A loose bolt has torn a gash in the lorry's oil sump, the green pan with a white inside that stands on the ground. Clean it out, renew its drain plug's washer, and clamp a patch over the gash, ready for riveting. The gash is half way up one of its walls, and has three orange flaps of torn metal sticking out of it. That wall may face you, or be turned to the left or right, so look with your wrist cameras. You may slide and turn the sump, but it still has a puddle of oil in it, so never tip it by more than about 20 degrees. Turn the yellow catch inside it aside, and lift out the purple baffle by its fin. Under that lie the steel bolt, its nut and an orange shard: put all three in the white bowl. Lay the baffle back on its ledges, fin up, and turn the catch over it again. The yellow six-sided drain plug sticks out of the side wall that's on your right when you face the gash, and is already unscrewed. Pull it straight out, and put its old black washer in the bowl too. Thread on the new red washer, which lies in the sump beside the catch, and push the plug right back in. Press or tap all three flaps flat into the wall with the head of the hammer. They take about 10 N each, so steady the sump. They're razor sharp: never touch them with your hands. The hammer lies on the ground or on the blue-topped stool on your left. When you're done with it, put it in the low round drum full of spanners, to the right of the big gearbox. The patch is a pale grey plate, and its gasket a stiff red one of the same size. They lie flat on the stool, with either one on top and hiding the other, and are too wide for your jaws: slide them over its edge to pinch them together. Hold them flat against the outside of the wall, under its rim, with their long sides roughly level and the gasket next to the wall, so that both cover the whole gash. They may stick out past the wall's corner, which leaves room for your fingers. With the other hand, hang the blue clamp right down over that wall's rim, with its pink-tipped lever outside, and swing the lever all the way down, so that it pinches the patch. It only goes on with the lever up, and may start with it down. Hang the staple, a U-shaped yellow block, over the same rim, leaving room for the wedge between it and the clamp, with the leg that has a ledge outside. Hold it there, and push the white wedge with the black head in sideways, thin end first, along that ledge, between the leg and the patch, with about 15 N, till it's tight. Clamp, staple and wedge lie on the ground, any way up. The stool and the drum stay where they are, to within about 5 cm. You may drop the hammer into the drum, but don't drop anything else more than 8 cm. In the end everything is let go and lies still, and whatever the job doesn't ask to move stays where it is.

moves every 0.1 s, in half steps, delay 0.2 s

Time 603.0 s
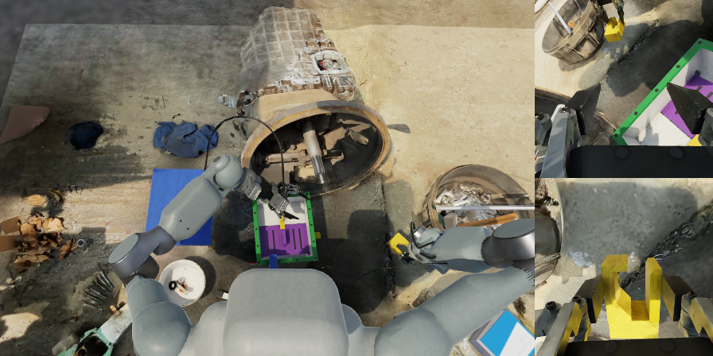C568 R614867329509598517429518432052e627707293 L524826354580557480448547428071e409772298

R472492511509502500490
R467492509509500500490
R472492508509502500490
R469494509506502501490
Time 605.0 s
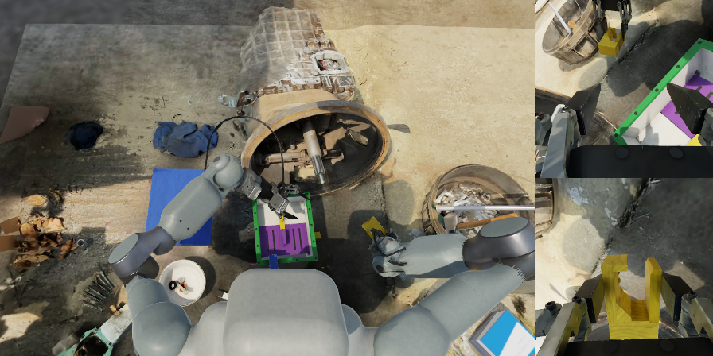C568 R589858342516588545425540448052e624716297 L524826354580557480448547428071e409772298

R468492507506502501490
R470492508506502501490e496518505
R472494507506500501490e496518503
R472494502504500500490
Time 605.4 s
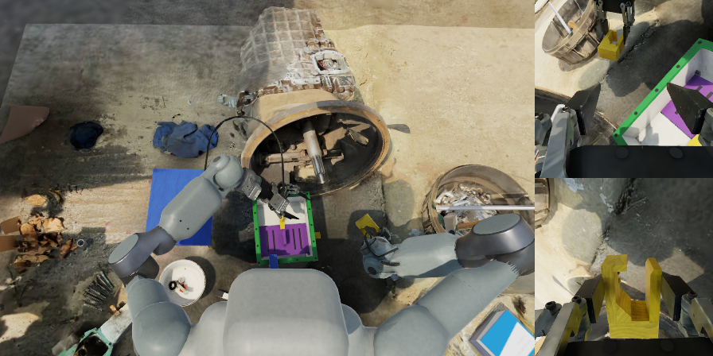C568 R584857344517586549424543451052e622718299 L524826354580557480448547428071e409772298

R471490504504498497490
R468488507
R469490505503498499490
R469490505504498500490
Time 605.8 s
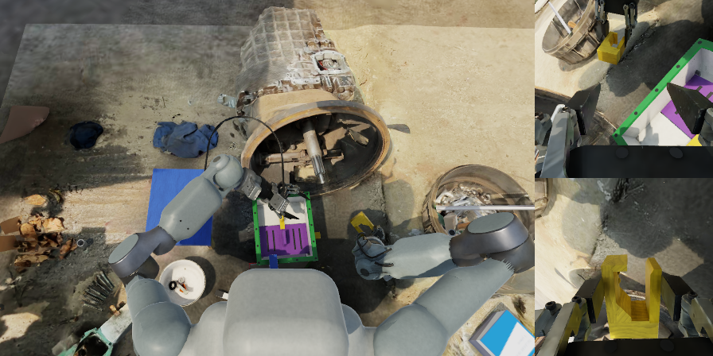C568 R578855345518584552425546452052e620720301 L524826354580557480448547428071e409772298

R467490504504498500490
R469490505
R473492505503498499490
R474490503e496510503
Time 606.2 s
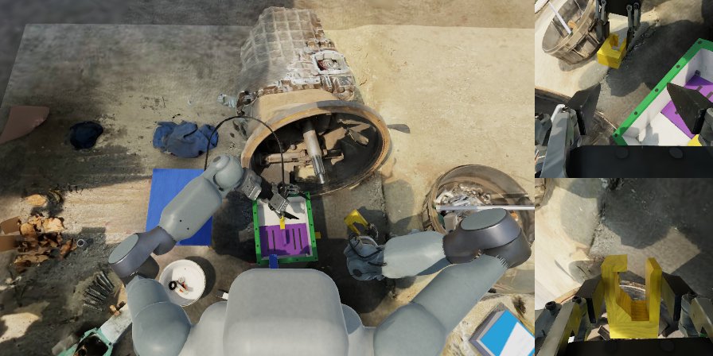C568 R573853346518582554426547452052e618722303 L524826354580557480448547428071e409772298

R473490500499496497490e496508503
R471488501498494499490
R470486503500494500490
R470486503501496498490
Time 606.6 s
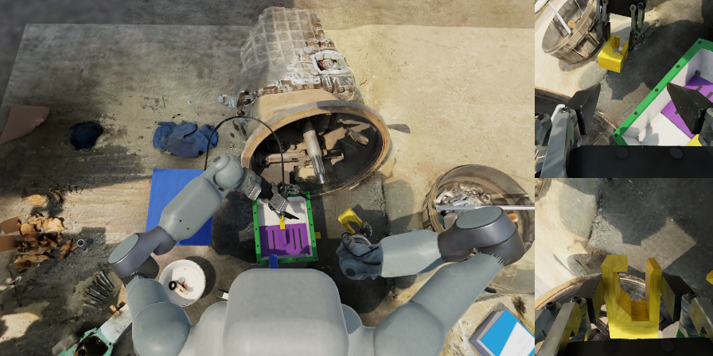C568 R568850347518582554428549450052e616723306 L524826354580557480448547428071e409772298

R470486503499494497490
R468486502499494497490
R476488504
R472488502498494499490
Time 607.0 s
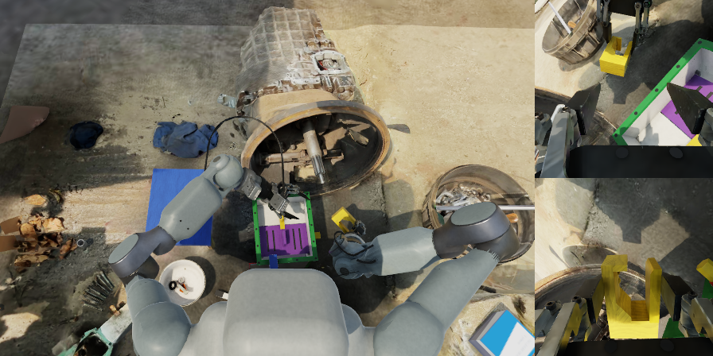C568 R563848347518582555431550448052e614723308 L524826354580557480448547428071e409772298

R474486499496492498490
R470484499496490498490
R470484499496492498490
R471484500496492498490
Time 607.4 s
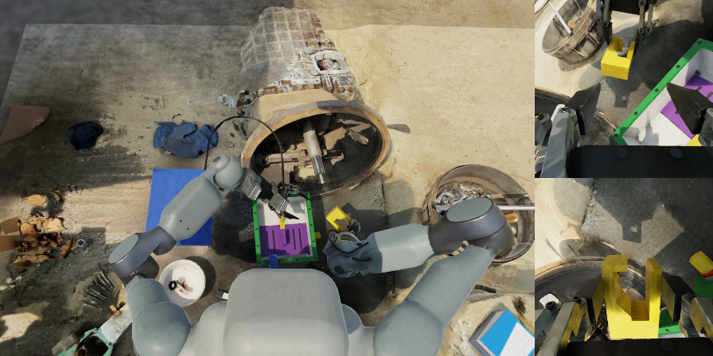C568 R558846347516583554434550444052e612722310 L524826354580557480448547428071e409772298

R472484502497492496490
R475486501497492496490
R475488501496492498490e496498505
R480490499496494498490e496496505
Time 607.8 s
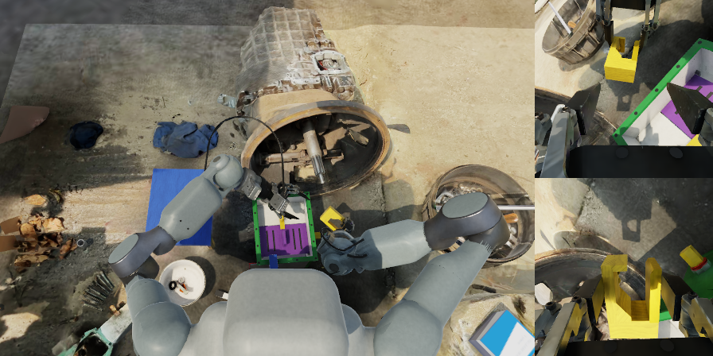C568 R553843347516584552438550439052e609721313 L524826354580557480448547428071e409772298

R483490498496496498490
R483490498496494498490
R484490501498494499490
R485492499498496499490
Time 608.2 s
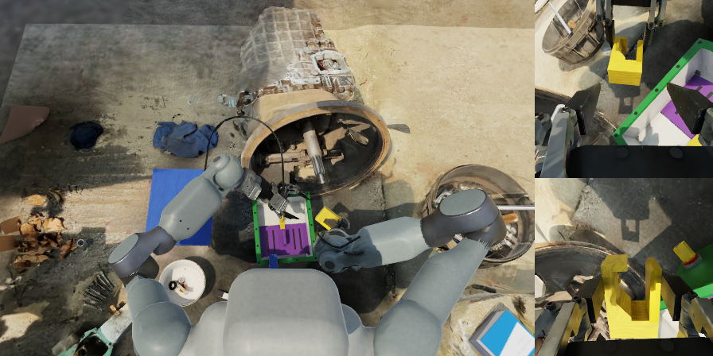C568 R550841347515585551442549435052e608719314 L524826354580557480448547428071e409772298

R486492498498496499490e484482515
R487492500498496499490e481478515
R491494500498496499490
R492494498498496499490
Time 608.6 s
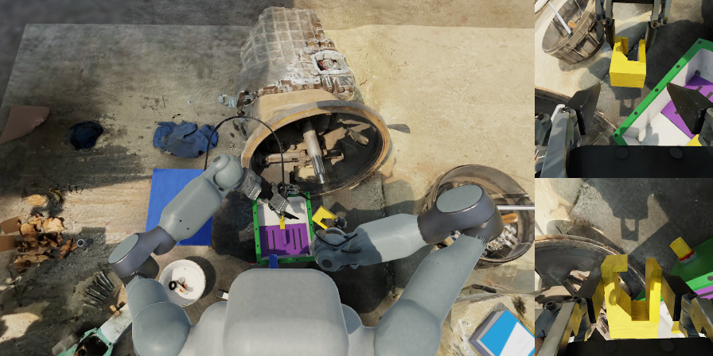C568 R547840347514586550444548433052e606717316 L524826354580557480448547428071e409772298

R492494498496496498490
R490496497e482480514
R488494501498496499490e479478516
R491494500
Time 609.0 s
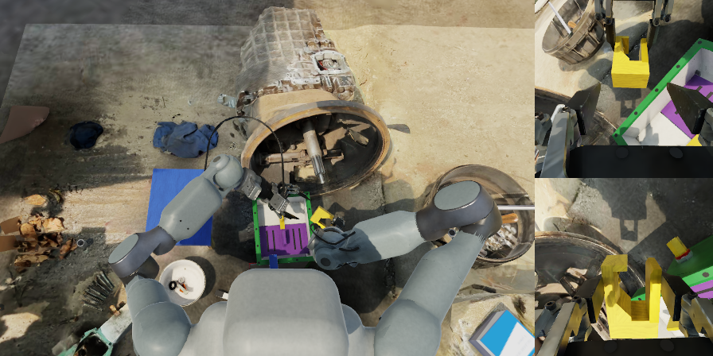C568 R546839347514587548445547431052e603715318 L524826354580557480448547428071e409772298

R494494499498496499490
R490496497
R490494497498496499490e481480513
R492494498e478478514
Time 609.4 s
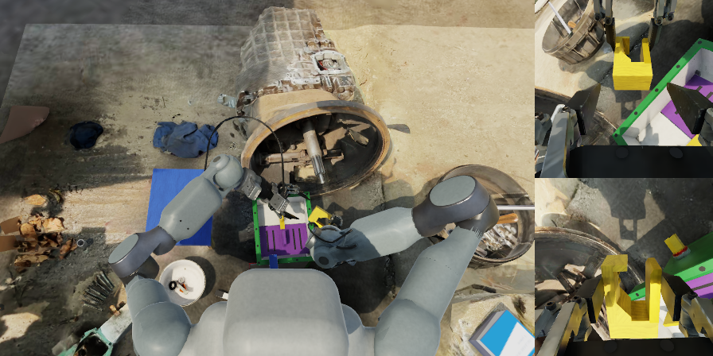C568 R544838347513587547447547429052e600712320 L524826354580557480448547428071e409772298

R497496501
hold
hold
hold
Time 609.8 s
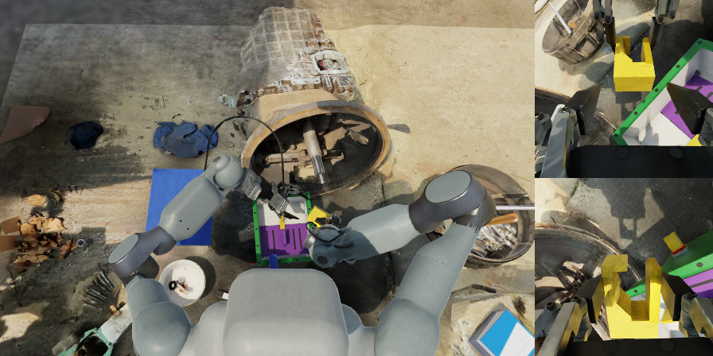C568 R544837347513587547448547428052e599710321 L524826354580557480448547428071e410772298

hold
L508508497
L513514495
L520514492
L517514493
L516514494
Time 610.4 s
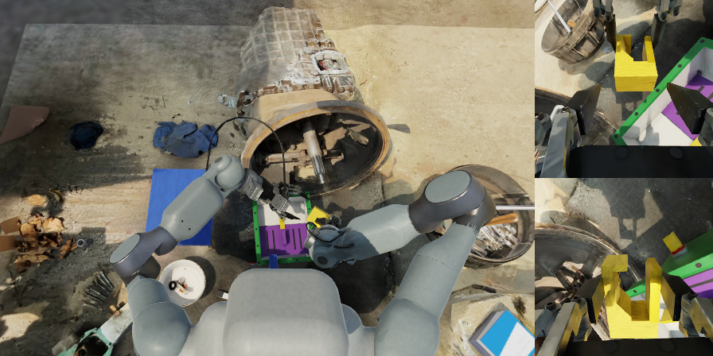C568 R543837346513587547448546428052e598710321 L527828353580557480448547428071e411773298

L514514494
L512510494
L512508494
L511508496
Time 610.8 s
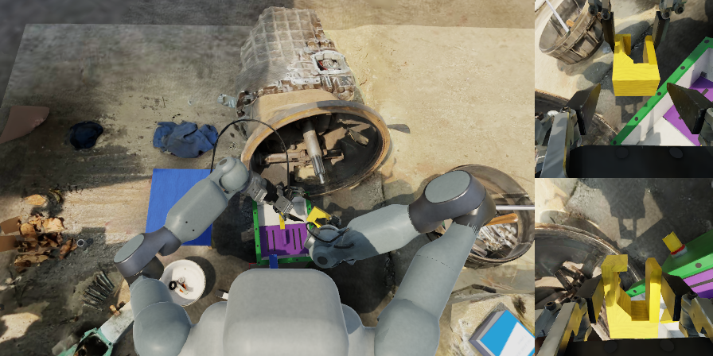C568 R543837346513587547448546428052e598710321 L529830353580557480448547428071e413774298

L512508494
L509508495
L510508494498500499500
L510508494
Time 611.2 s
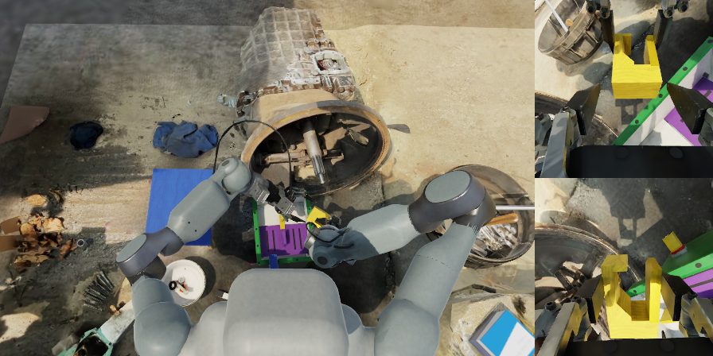C568 R543837346513587547448546428052e598710321 L530831353580557480448547428071e414774298

L512508494
L511508496
L509508495
L509508495
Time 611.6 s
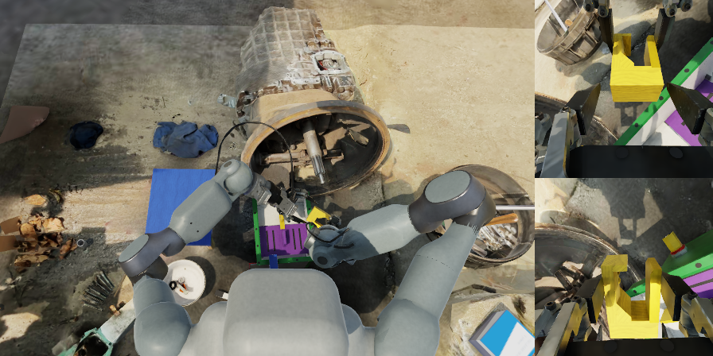C568 R543837346513587547448546428052e598710321 L532833352580557480449546428071e415775298

L510508494
L512508494499500502500
L509508495
L506502496
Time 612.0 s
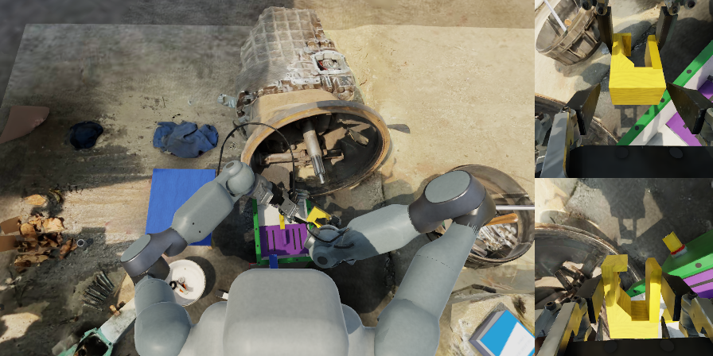C568 R543837346513587547448546428052e598710321 L533834352579557480449546427071e416775299

hold
hold
hold
L503500499500500500460
L503500499501500498460
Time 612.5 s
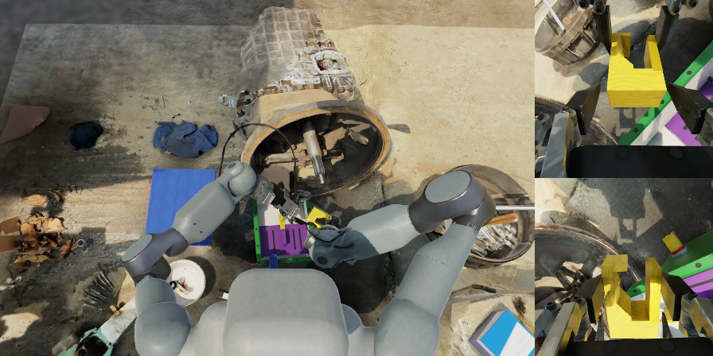C568 R543837346513587547448546428052e598710321 L534834352579558480448545427071e416776299

L503500499501500498460
L501500498498500499460
L501500498500500500460
L502498501500500500460
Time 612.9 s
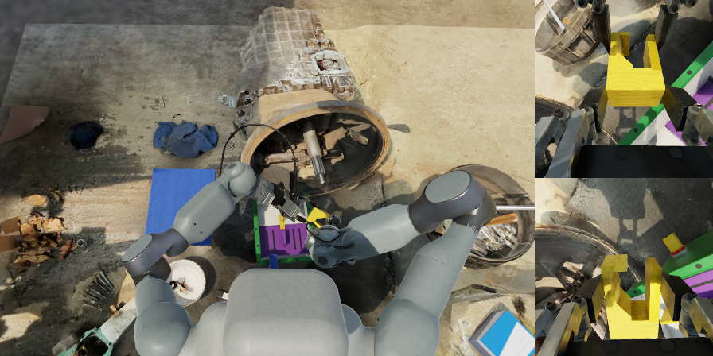C568 R544837346513587547448546428052e598710321 L534835351579557480448545427052e416776299

hold
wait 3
R497500501500500500516
R497500501500500500516
R499500502500500500513
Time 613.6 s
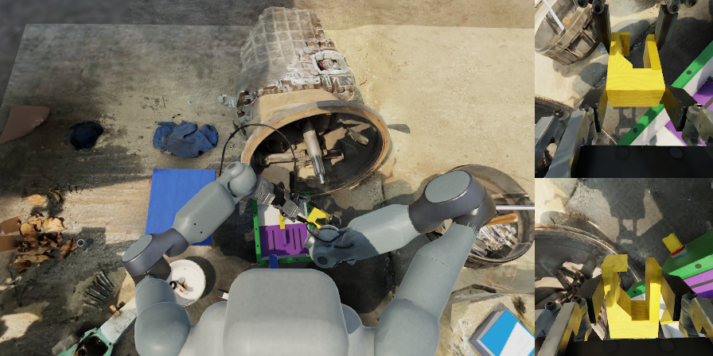C568 R543837346513587547448546428053e598710321 L534835351579558480448545427052e416776299

R505502498
R505502498
R504502500
hold
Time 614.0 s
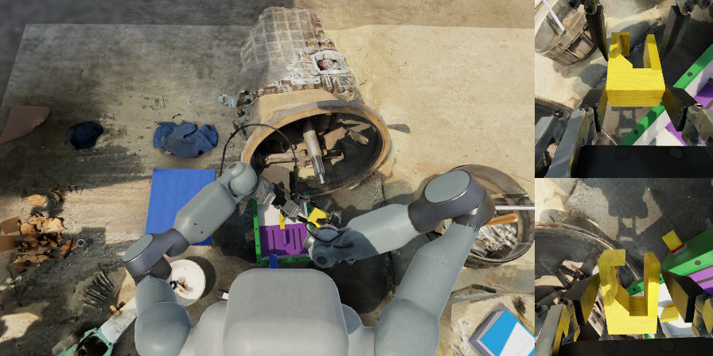C568 R543837346513587547448546428066e598710321 L534834351579557479448545427052e417776299

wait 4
R499490493
R497478488
R494472486
R491472487
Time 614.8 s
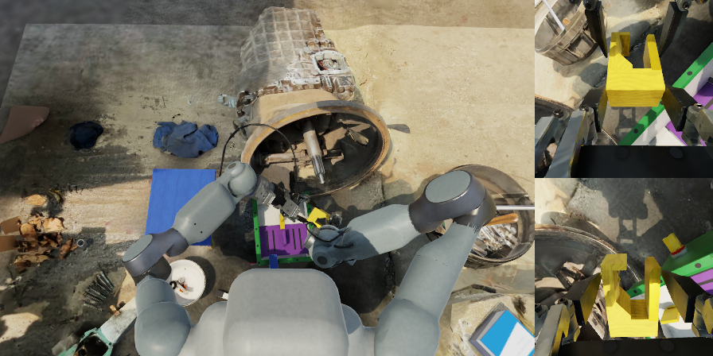C568 R544836345514587547448546428066e599709321 L534835351579557480448545427052e417776299

R492476489e491476505
R490476489e488474506 L495498497506502501490
R491474487 L488494497513506502490
R493472483 L486490493513510500490
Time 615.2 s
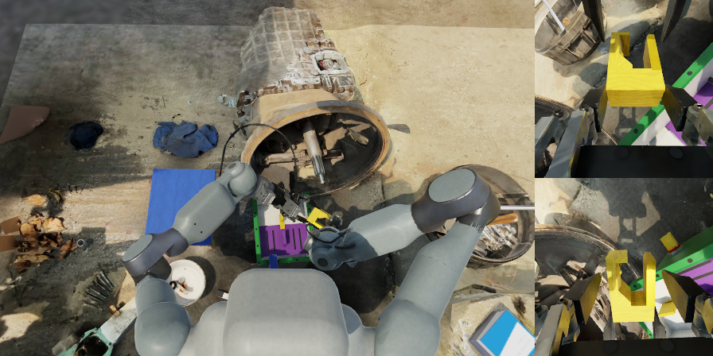C568 R543831343513587547448546428066e599705321 L533835352579558481448547428052e416775298

R492472485 L488490492513510500490
R492476489 L488492497511506501490
R494486495e489482504 L486490493515510501490
R495494497e486484506 L479488492521514501490
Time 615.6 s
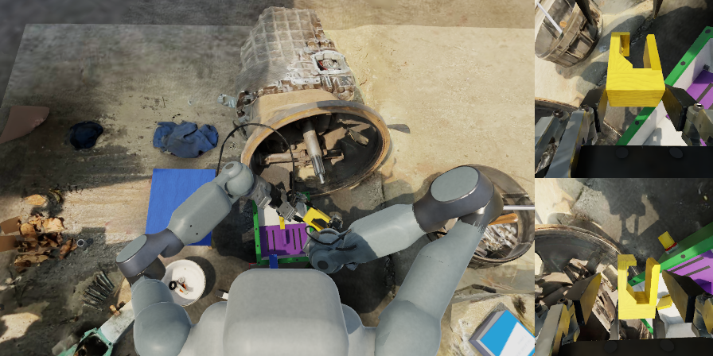C568 R542826340513587547448546428066e598702321 L530833351577560482444552436052e412774298

R496498498 L481486493521514503490
L481484493521514503490
L481482493523514502490
R496498498 L479486492521512501490
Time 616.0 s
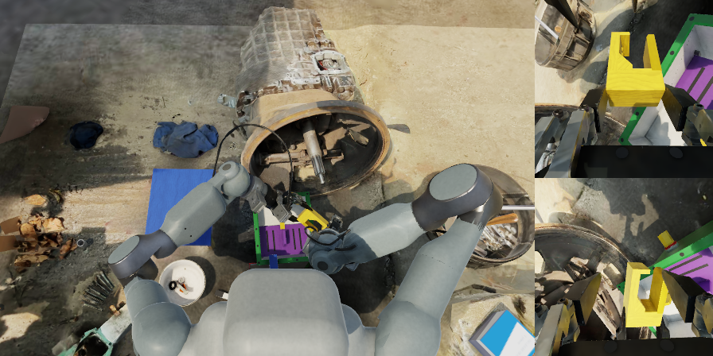C568 R542825340513587547448547428066e597700321 L525831350574565484437560451052e407772297

L483484490520514501490
L479486488521514501490
Re489490504 L480488490521512501490
Re488490506 L481488489520514501490
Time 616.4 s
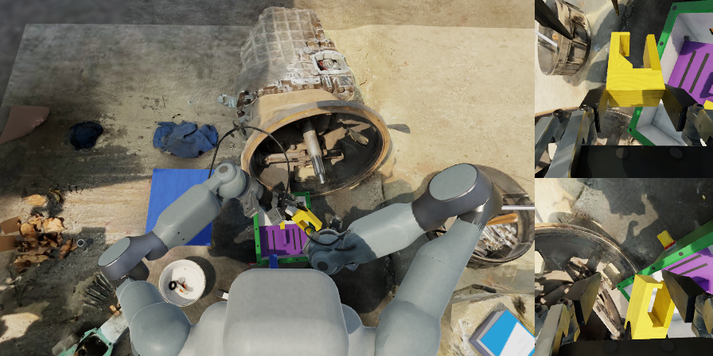C568 R542825340513587547448546428066e597700321 L520828350572569488432565467052e402769295

L481486489521514501490e470474499
L479486492519512502490e467470500
L480486490521514503490
L479486492523514502490
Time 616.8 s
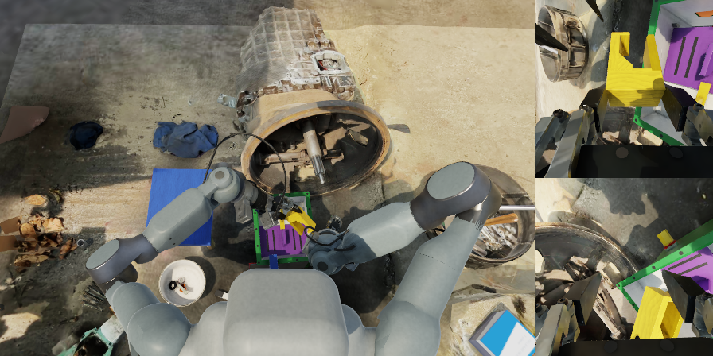C568 R541825340513587547448546428066e596699322 L515826349569572493428568486052e396766293

L481486489519514502490
L481486489521514503490e468466498
L480486490524516501490e463458498
L483490490519514502490
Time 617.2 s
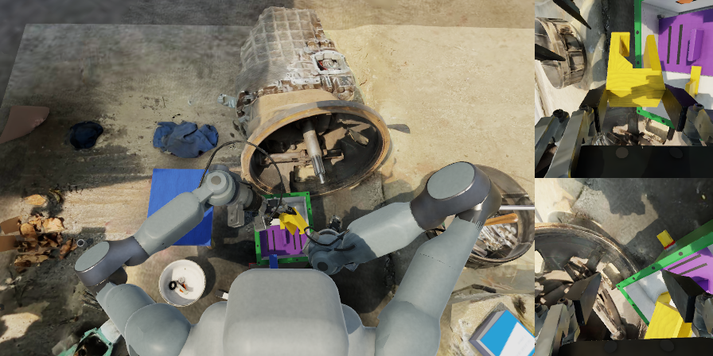C568 R542825340513587547448546428066e596699322 L511823348568574498426568502052e391762291

L485492484521516503490
L485488484527522504490
L485492480527524504490e471460500
L493492479527524504490e473454505
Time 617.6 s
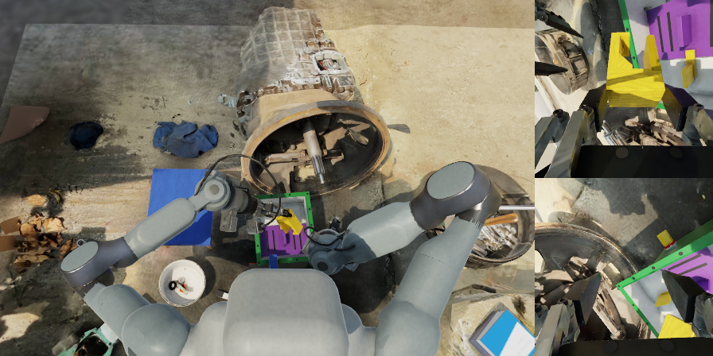C568 R542825340513587547448546428066e596699322 L506821346565576503427562527052e385755290

L492496474526526506490
L500496471524526505490
L505502471524526505490
L510504469523528507490e493466519
